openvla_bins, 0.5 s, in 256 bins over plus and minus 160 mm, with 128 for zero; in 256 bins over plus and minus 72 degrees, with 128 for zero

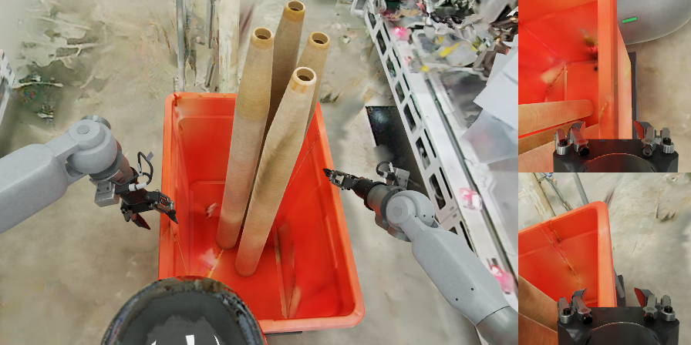R 210 1 1162, -38 -29 88, 87 20 44, 70. L -232 124 1012, 28 58 76, -96 22 18, 70. Camera 1426, 14 -54 -83

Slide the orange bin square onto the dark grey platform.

158 120 75 128 128 128 194 114 115 71 128 128 128 194
